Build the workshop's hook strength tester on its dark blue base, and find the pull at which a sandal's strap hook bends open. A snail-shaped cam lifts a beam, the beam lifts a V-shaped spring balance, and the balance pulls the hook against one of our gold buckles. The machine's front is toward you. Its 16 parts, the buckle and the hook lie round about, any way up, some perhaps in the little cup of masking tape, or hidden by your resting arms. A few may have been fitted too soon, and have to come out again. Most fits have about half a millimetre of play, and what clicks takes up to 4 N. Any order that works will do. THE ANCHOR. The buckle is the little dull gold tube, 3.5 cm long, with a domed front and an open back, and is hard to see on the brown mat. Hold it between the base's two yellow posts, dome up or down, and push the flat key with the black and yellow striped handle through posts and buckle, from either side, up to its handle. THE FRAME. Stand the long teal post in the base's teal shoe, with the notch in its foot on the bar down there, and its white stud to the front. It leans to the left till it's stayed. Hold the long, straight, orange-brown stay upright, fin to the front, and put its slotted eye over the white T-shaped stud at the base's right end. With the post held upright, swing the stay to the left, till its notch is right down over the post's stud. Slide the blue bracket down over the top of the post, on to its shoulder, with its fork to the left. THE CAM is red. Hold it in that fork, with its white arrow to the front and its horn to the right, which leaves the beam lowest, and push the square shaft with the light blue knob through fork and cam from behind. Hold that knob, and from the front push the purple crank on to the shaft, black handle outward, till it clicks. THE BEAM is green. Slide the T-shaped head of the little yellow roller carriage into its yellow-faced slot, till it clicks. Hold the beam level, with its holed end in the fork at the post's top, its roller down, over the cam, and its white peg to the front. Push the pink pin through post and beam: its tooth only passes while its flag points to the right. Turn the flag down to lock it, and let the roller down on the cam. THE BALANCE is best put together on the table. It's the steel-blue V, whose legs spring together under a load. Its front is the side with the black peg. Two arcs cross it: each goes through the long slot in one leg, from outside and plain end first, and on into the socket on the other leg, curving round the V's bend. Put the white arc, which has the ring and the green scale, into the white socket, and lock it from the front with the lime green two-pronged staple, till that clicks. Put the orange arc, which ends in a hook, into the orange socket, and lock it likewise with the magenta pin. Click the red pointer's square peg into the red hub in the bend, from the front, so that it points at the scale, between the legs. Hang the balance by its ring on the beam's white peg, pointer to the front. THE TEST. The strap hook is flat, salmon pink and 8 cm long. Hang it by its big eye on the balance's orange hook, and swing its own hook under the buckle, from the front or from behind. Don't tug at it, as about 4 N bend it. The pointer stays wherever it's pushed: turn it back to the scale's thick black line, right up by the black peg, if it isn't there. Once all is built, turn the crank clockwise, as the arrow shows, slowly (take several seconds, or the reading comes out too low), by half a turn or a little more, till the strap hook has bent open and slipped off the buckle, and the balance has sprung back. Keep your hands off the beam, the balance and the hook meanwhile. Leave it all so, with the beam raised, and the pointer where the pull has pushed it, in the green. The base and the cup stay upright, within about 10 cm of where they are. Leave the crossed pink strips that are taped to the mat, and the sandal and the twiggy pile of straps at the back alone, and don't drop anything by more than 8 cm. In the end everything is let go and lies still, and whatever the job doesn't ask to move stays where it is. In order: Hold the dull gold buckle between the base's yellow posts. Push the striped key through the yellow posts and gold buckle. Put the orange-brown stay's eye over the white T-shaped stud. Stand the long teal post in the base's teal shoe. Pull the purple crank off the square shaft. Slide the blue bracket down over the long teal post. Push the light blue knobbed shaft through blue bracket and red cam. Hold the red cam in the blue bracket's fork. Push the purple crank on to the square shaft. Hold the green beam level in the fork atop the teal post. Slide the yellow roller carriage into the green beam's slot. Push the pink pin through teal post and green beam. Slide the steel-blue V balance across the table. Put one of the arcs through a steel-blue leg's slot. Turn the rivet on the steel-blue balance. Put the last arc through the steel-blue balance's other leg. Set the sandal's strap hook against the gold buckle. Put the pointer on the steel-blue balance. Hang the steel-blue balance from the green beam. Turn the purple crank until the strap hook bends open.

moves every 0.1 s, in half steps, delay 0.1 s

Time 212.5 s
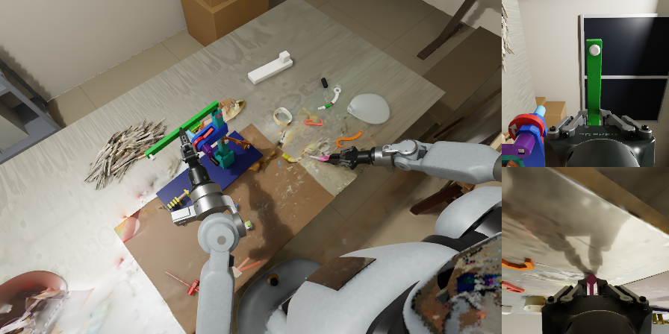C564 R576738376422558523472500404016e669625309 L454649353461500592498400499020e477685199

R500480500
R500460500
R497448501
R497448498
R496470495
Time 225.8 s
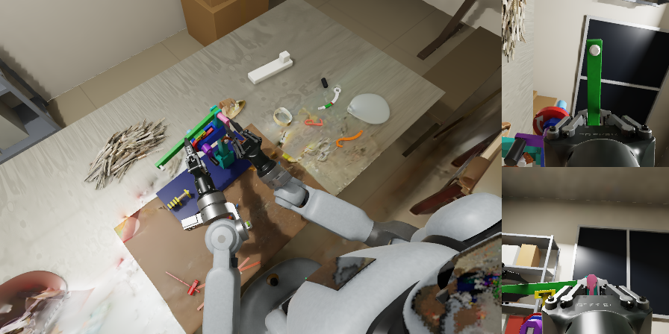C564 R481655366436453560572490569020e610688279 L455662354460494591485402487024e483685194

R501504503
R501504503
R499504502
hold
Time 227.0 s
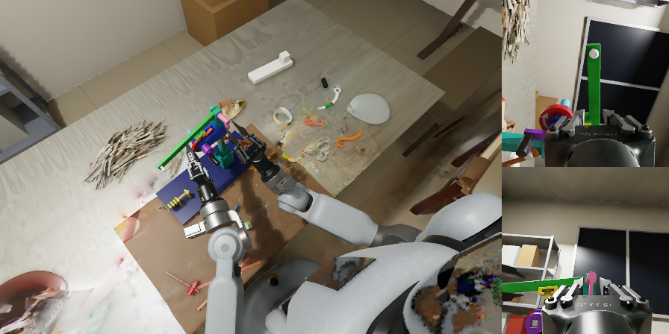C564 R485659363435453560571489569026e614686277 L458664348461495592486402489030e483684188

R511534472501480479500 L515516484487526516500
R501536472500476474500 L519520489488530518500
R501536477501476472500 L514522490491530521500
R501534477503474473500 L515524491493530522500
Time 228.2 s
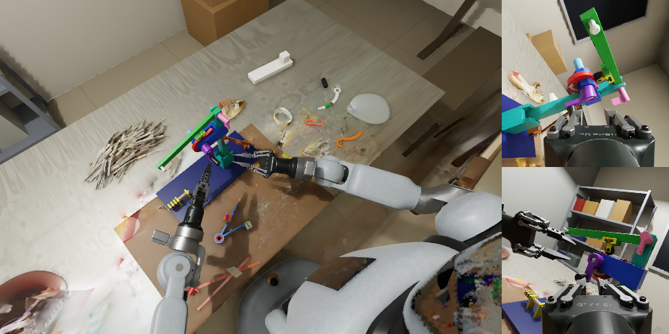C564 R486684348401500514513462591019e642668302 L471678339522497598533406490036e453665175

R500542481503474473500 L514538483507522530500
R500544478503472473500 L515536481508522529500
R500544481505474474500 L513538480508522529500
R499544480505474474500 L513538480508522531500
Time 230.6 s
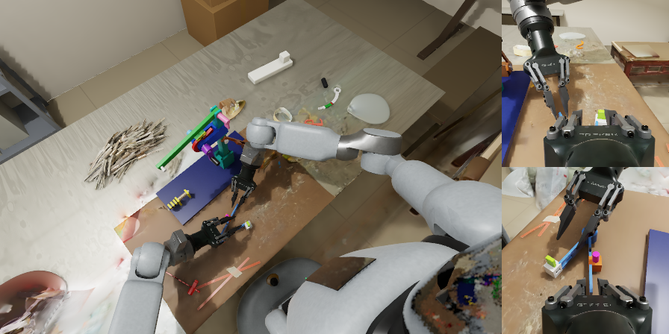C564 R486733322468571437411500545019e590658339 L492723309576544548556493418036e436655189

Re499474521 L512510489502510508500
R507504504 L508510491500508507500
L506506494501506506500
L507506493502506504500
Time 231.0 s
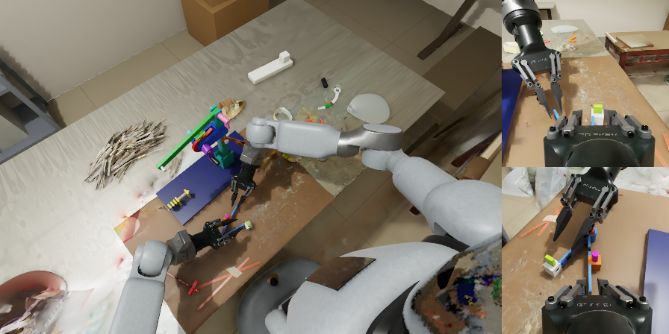C564 R486733322468571438411499545019e591655341 L493725307576548544552496415036e436655189

Re496478517 L509506494501506503500
Re497474519 L506506494500506504500
R504500505 L505506496500504504500
L507502497
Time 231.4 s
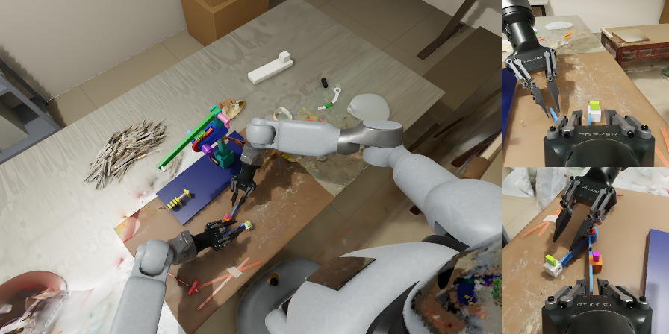C564 R486733322469571437410500545019e591653342 L494727306576550542549498413036e436655190

L506500499
hold
hold
hold
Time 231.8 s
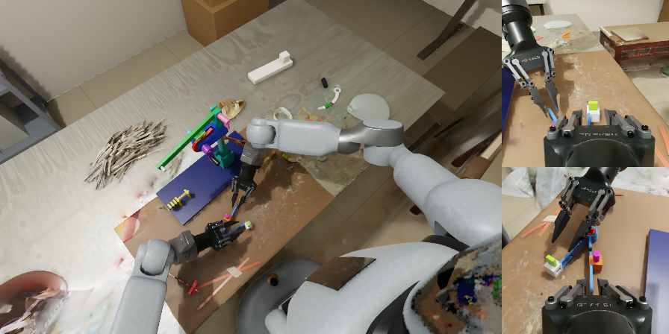C564 R486733322468571437411500545019e591653343 L495727305576551541549498413036e436655190

hold
hold
hold
R493514488 L515508507
R486526477 L529518514503500499500
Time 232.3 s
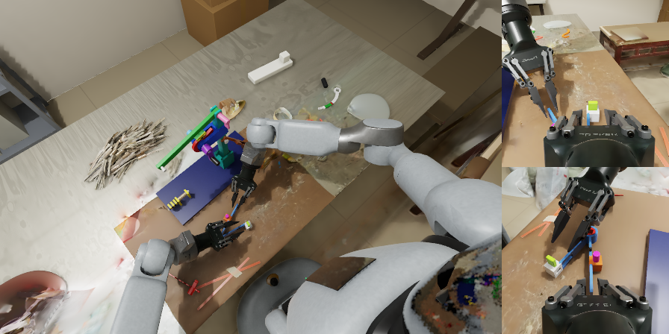C564 R486733322468571438411499545019e590653343 L495727306576551541549499413036e436655190

R490530472 L529518514
R495524478 L520516510
R498516489 L508510505
R499510494e490492505 L505506503
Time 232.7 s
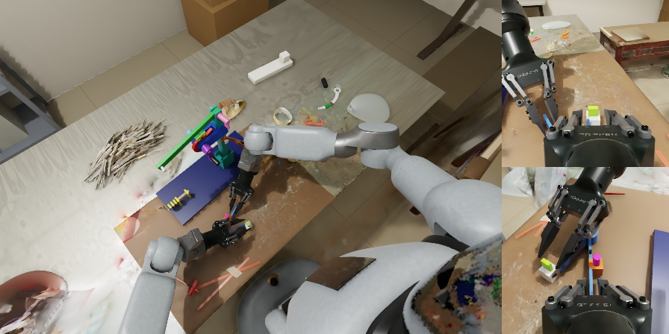C564 R484737318468571437411499545019e589654341 L500730308576550542549500413036e438658192

R499506497499500497482e493490507 L499504502500500500464
R502504501501500498482 L499502502500500500464
R501502503501500498489 L497502501500500500475
L498502499500500500485
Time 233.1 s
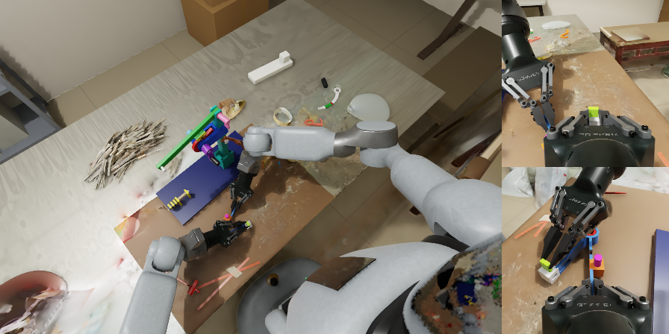C564 R484738317469571437410500545005e588654342 L501730308576550542549500413016e438659193

L498502499500500500485
L498502499498500499485
R508500503 L503498502
R515496507 L511496505
R534494517500504500496 L532494513500504500490
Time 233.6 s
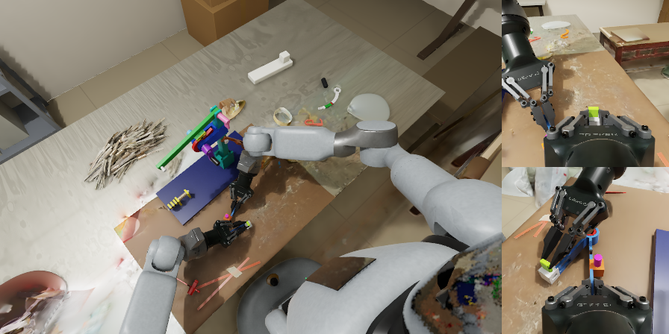C564 R484738317469571437411500545005e589653342 L501730309576550542549499413016e438659194

R550494525500508500496 L546492520502508501490
R562496533500510500496 L556494527500508500490
R566498531500508500496 L561496527500508500490e527534536
R547498523 L545498519500506500490e521526526
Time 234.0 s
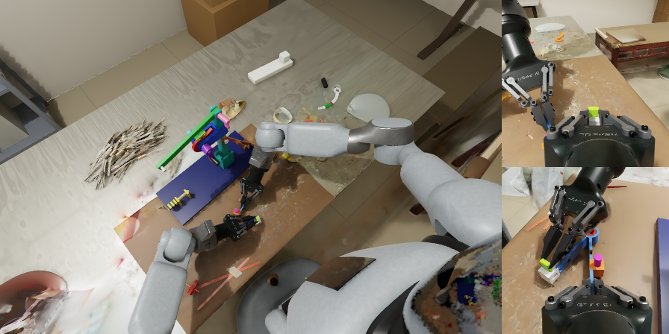C564 R494737322466572439413500549005e599652343 L511729313578550538545499411016e441663199

R545498522499506502496 L542498520501506498490
R549500524499506502496 L545502519500508500490
R549502524500506500496 L542500520
R536502518500504500496 L532502513498504499490
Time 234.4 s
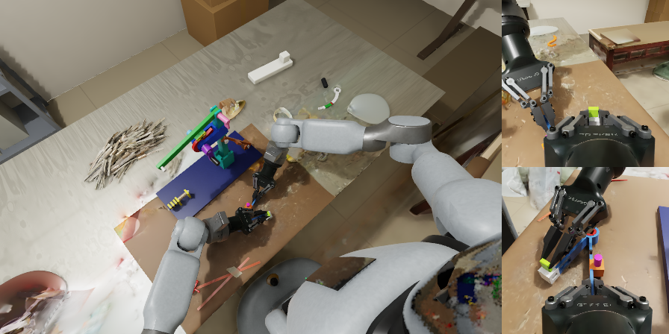C564 R504737327463572440415500553005e608650343 L520729317579550535540500409016e444667205

R531502515 L527502513500504500490
R527502513500504500496 L522502510
R516502508 L515502507
R510504507 L508504505
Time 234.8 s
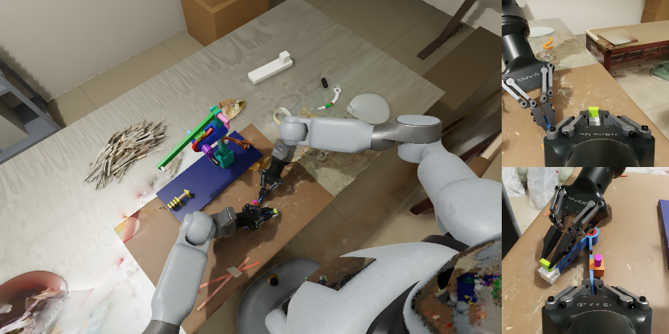C564 R509738330462572441416500554005e613649343 L525730320580550533538500408016e446669209

R505502503 L503500502
R503502502 L502494501
L500490500
L500486500
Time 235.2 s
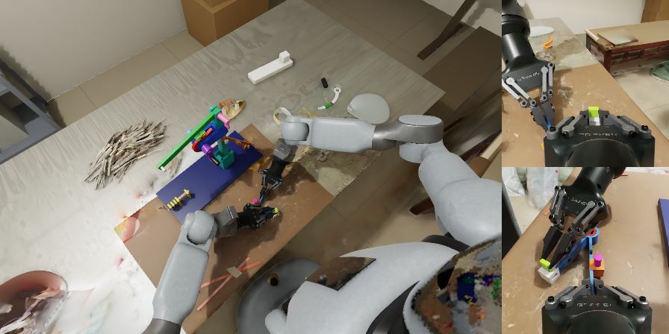C564 R510738330462572441416500554005e614649343 L526730320580550533539499408016e447669209

L500488500
L500488500e506504499
L500486500e506504499
L500488500
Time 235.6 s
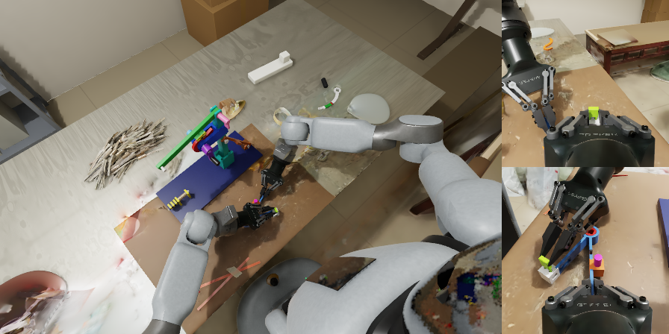C564 R510738331462572441416500555005e614649343 L526728320580550533539499408016e447669209

L500490500
Re501490506 L500490500
Re501490506 L500492500
L500494500
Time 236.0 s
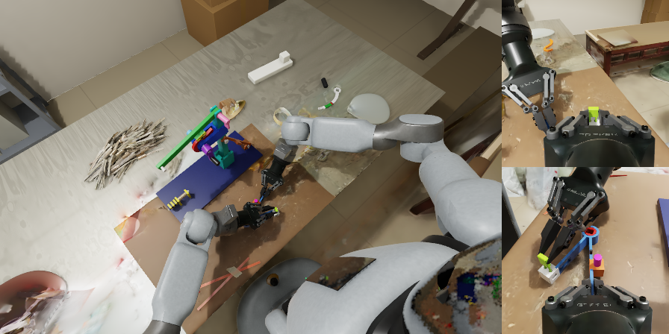C564 R510738331462571441416500555005e614648343 L526727320580550533539499408016e447669209

L500496500
hold
hold
hold
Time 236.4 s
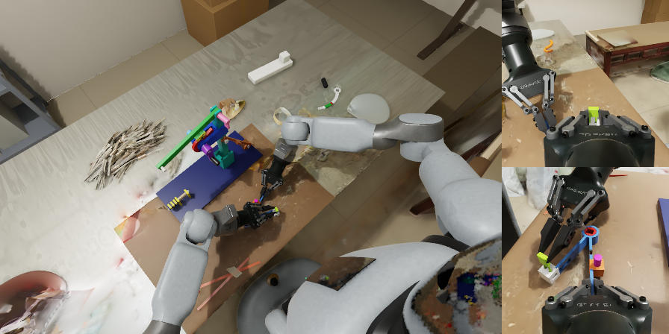C564 R510738331462572441416500555005e614648343 L526726320580550533539499408016e447669209

hold
hold
R501500498500500500514
R501500498500500500511
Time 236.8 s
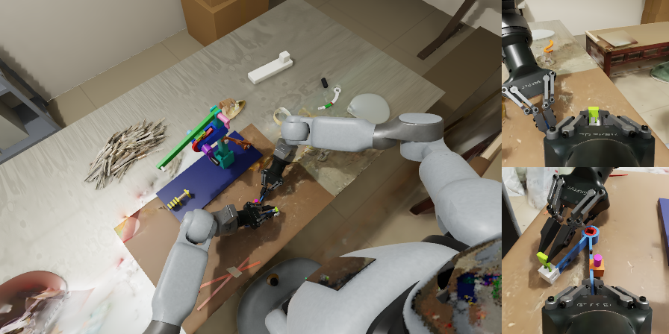C564 R510738331462572442416500555005e614648344 L526726320580550533539499408016e447669209

R500500500499500502509
R496496500
R496496500
R496496500
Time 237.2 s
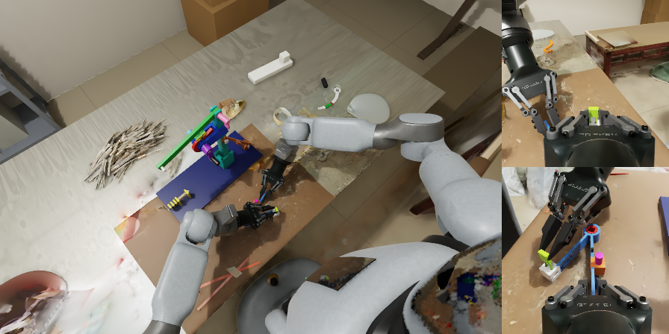C564 R511739331462572441416500555015e614647344 L526726320580550533538499408016e447669209

hold
R509478515
R522458533
R530450550501504498500
R530450550502506497500
R536462552501512491500
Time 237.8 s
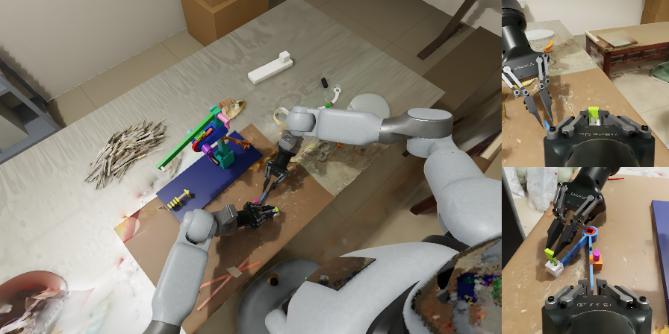C564 R515731337461572442417501556015e618644345 L526726320580550533538499408016e447669209

R537468557501518487500
R543478559502524482500
R543480559503528481500
R530488538500518488500
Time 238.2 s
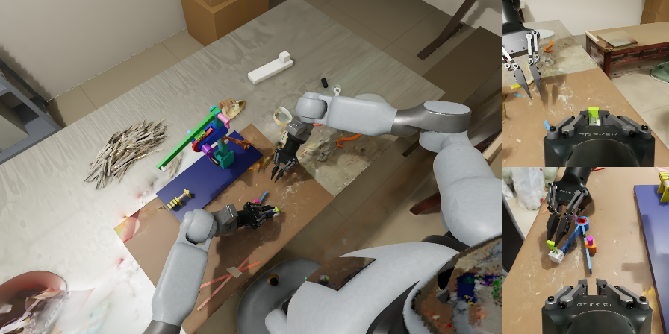C564 R523726348461576448427509568015e624638345 L526726320580550533538499408016e447669209

R527488539502520489508
R537490550501528484508
R529490540502518489506
R526488538501518491505
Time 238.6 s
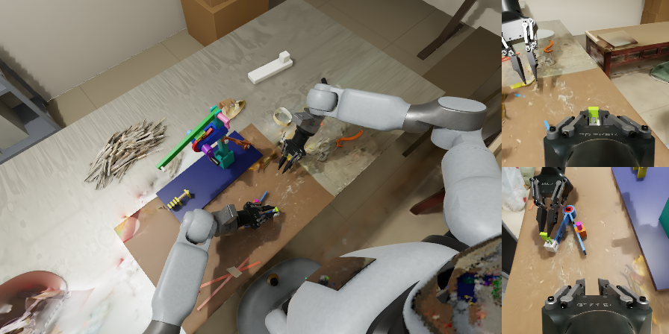C564 R529724356461580455440515579021e629634345 L526726320580550533538499408016e447669209

R535488549500528486500
R528490542502520489500
R526490538501520491505
R533490548501528487500
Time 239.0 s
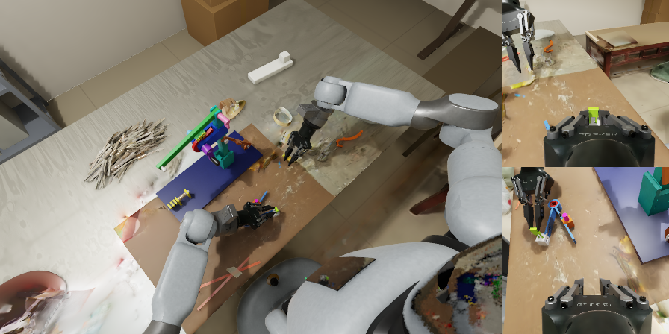C564 R535723364461583461454519587025e633632344 L526726320580550533538499408016e447669209

R544488561503536485507
R540486559501536487505
R542490556501534487507
R541490558501534487500
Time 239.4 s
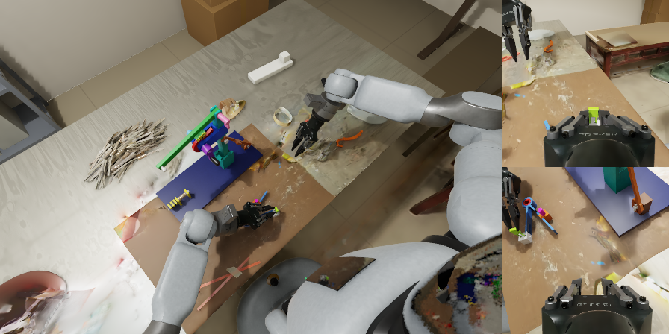C564 R543721375462588471478522595033e637629343 L526726320580550533538499408016e447669209

R541492558501536487500
R540492559501536487500
R541494558500536488500
R540494557502536489500
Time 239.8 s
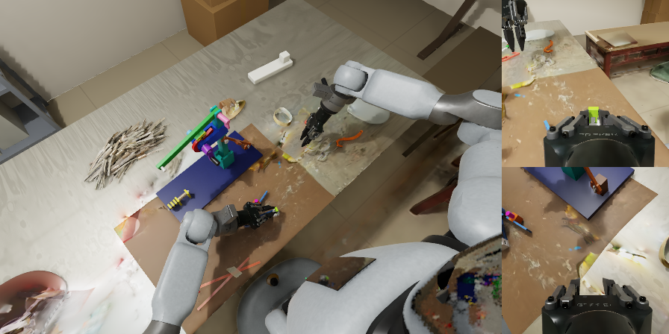C564 R551720386464591480505523597036e640625342 L526726320580550533538499408016e447669209

R541498558502536489500e499394528
R554500561503536485500
R558500566505538484500
R554500561505538484500
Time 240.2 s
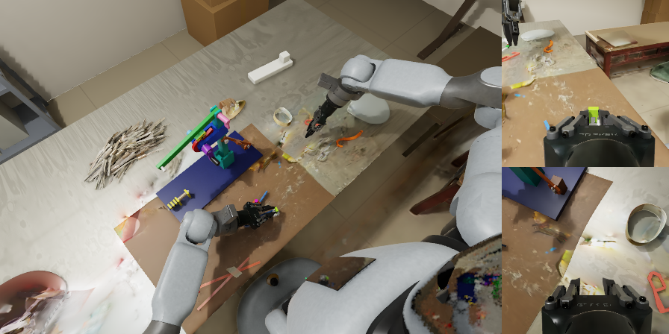C564 R557719396466593490532522592036e639611346 L526726320580550533538499408016e447669209

R546502554503536488500
R545502555505534489500
R545504555505536489500
R542504553505536489500e470460514
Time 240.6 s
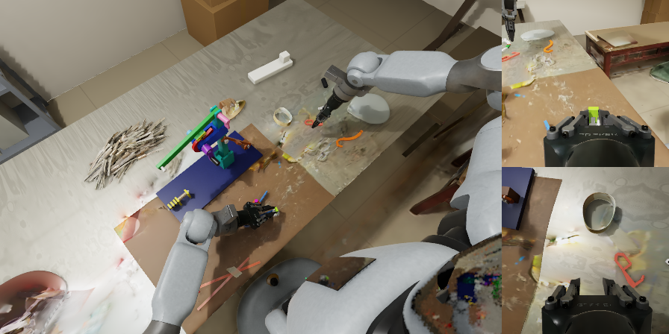C564 R565720407472596500557516580036e635599349 L526726320580550533538499408016e447669209

R542506553505536489500
R541506555507536490500
R537506553507536493500
R537506550507536493500
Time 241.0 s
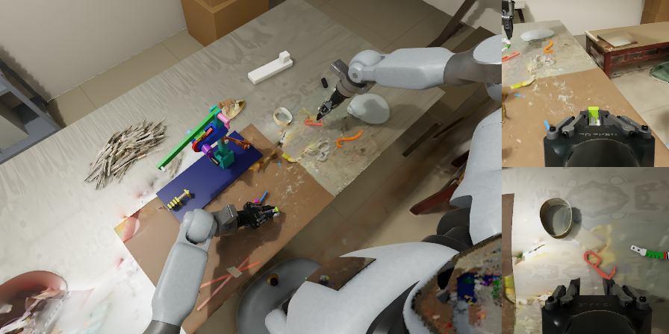C564 R573721418480597511577509563036e630595351 L526726320580550533538499408016e447669209

R535510549506536494500e479496510
R535512549506534494500e474494512
R539510554510534492500
R536510554512536493500
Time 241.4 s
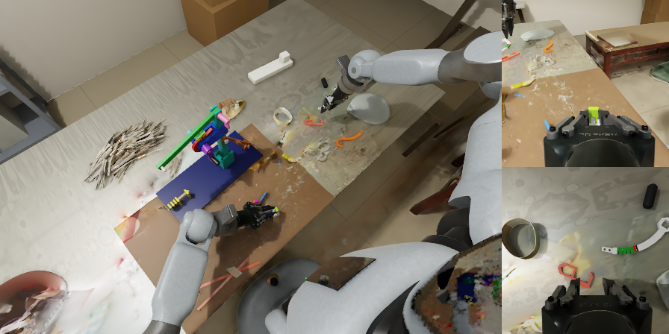C564 R580723427487597519591504541036e627595352 L526726320580550533538499408016e447669209

R535514549510536495500
R532514549510536495500
R534514551512536496500e475514510
R532514549514534497500
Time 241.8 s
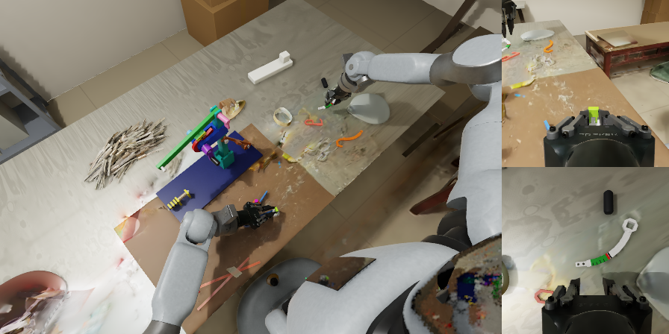C564 R586726437497596529599498515036e624598353 L526726320580550533538499408016e447669209

R537516550514534497500
R535518549514534497500
R532516547516532498500
R526512541513526499500e501546498
